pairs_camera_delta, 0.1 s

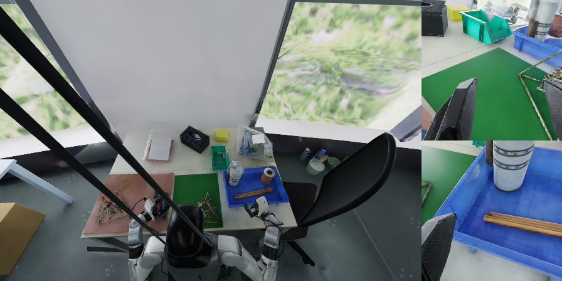R 217 325 862, -39 -35 85, 91 -30 29, 82. L -227 316 842, 70 -46 55, 72 44 -54, 49. Camera 1002, 0 -66 -75

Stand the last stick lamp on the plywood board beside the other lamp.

R: position x=+0 y=+0 z=+0 | L: position x=+61 y=+12 z=-5 rotation rx=+0.3 ry=+8.9 rz=+10.8 grip=+1
